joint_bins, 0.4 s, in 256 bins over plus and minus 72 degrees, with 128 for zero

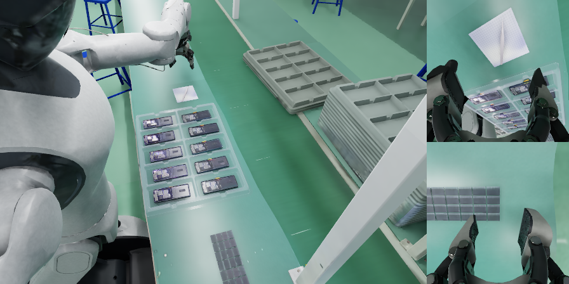R joints 97 -13 -121 -105 9 5 27, 386 -481 89, 47 6 -88, 8 -100 -2, 55. L joints 0 -72 174 -58 173 -10 -85, 350 649 136, 0 0 -100, 93 -38 0, 83. Camera 270 -493 845, 13 67 -73, 98 -19 0

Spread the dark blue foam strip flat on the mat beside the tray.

130 110 124 121 141 124 123 179 128 128 128 128 128 128 128 178
